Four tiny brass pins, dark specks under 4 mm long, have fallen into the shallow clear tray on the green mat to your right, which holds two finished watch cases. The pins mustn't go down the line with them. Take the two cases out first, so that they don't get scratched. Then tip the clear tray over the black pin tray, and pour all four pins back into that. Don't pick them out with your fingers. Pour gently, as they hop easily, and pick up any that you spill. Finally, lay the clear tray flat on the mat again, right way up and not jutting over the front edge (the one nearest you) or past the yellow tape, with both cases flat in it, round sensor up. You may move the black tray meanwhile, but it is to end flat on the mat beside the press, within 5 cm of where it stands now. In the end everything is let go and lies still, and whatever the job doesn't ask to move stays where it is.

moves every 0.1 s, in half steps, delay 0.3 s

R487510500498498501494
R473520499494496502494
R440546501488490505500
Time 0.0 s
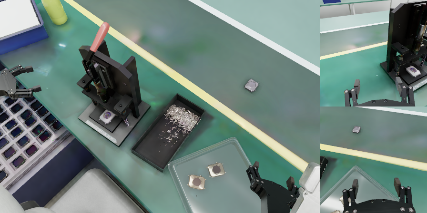C563 R566635275537557574590499456071e479630188 L412637341583525550552498414071e333594237

R413566501482486507500
R395580501481482509500
R391582502479482510500
R397580499479484510500
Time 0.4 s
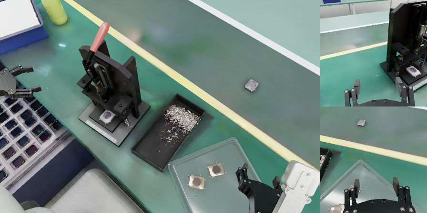C563 R556643275531563571592498462066e475630184 L412637341583525550552498414071e333594237

R401574498481484509500
R429554498487488506500e468496491
R453536498493492504500e476500500
R477516501
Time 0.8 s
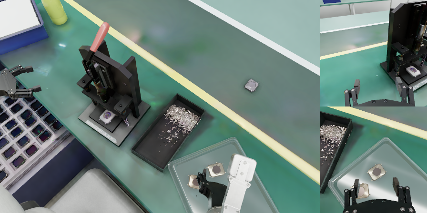C563 R537657276520573566596499472066e469628178 L412637341583525550552498414071e333594237

R492506499
hold
hold
R500514500500498500500
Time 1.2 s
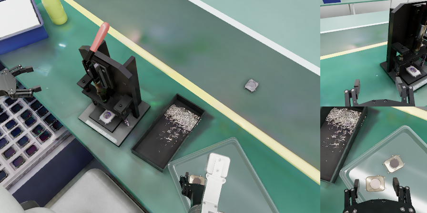C563 R529663275515576563597500477066e465628177 L412637341583525550552498414071e333594237

R500528503500496500500
R497546503498496501500
R495556504498494501500
R496544501
R499526498
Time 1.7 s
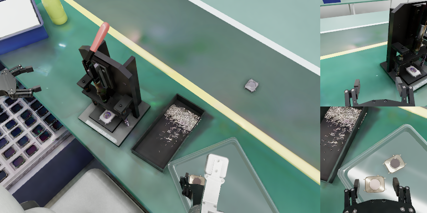C563 R529667276514576563598499479066e465628177 L412637341583525550552498414071e333594237

R498512501500500500460
R497506500500500500460
R497504500500500500460
R500502500500502500460
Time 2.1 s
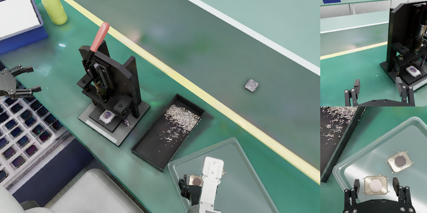C563 R529674276512577563598500481053e464628178 L412637341583525550552498414071e333594237

R500502500500500500460
R499502498500500500460
hold
R502482499
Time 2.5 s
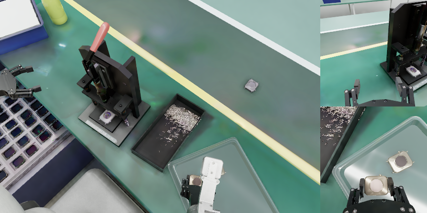C563 R529674276513576563598500481047e464628178 L412637341583525550552498414071e333594237

R502464499
R548450509500506500490
R591446517502510499490
R629458524502514496490
R641480526500516497490
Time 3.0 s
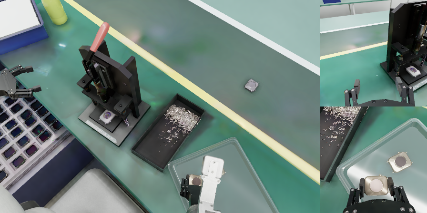C563 R529670276512577562598501480047e466628178 L412637341583525550552498414071e333594237

R647488529503518497490
R647486529503518497490
R647488529502516499490
R648486528503516497490
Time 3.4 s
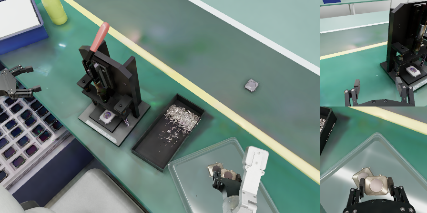C563 R557666280520577560595501469047e484629190 L412637341583525550552498414071e333594237

R617512523503514497490e554478572
R585540519503510497490e532482562
R537544516
R509528508
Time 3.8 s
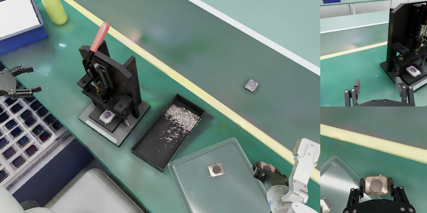C563 R585668284527577557591499458046e498626202 L412637341583525550552498414071e333594237

R501512504501500502526
R501502504501500502526
R501502502500500500522
R501498502500500500506
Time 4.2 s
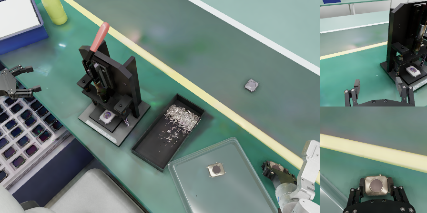C563 R589675286528577558590500457049e500624208 L412637341583525550552498414071e333594237

R501496502
R501496502
hold
hold
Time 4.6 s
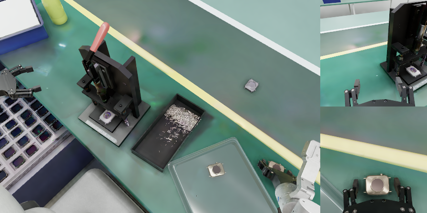C563 R589675286528577558590500456070e501624208 L412637341583525550552498414071e333594237

R500484500
R500470500
R479448500502490499500
R456432498502482499500
R420458493499466498500
R390488492499454498500
R378508487497450500500
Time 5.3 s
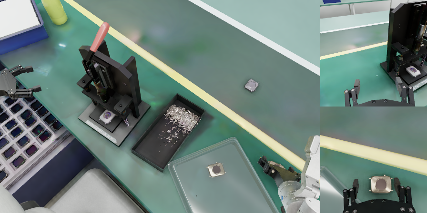C563 R584665287523576560593501463070e501624204 L412637341583525550552498414071e333594237

R378510487497450500500
R387508489497454500500e507482428
R396506489499458498500e515474432
R433508484496470495500
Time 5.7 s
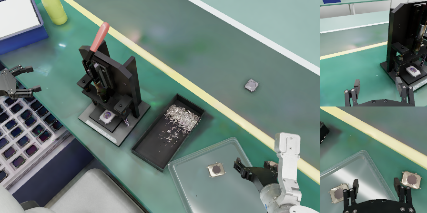C563 R560662286501576565600500498070e500624192 L412637341583525550552498414071e333594237

R457508490497482500500
R479504497498492501500
R493502498e511488485
Re511490488
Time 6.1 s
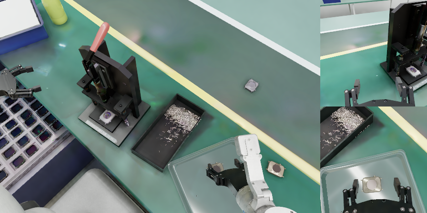C563 R545663285488576563598500519070e501621183 L412637341583525550552498414071e333594237

R503502495
hold
hold
hold
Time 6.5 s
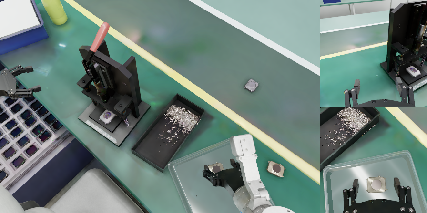C563 R543663285486577563598500522070e502620181 L412637341583525550552498414071e333594237

hold
R501512502
R501526502
R500544500500498500500
R499556498e508492493
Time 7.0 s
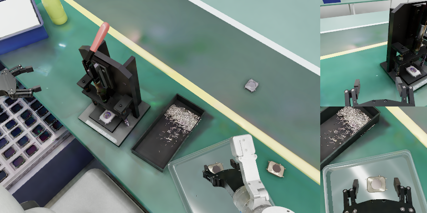C563 R543664285486577563598500521070e502620181 L412637341583525550552498414071e333594237

R499544498e513490491
R502530493
R502512499499498498460
R501506502500498500460
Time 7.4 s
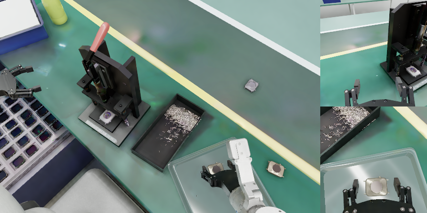C563 R543673285485577563598500522070e502620181 L412637341583525550552498414071e333594237

R501502502502500499460
R500500500500500500460e506494495
R500500500500500500460e507494496
R504502499499500498460
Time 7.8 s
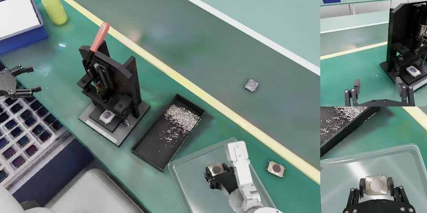C563 R543674285485577562597500523047e503619181 L412637341583525550552498414071e333594237

R501500502
hold
hold
hold
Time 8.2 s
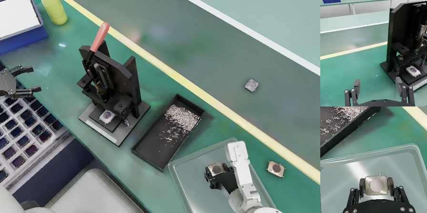C563 R543674285485577562597500523047e504619180 L412637341583525550552498414071e333594237

R498480501
R498460501
R509450545502526499490
R522448587502554499490
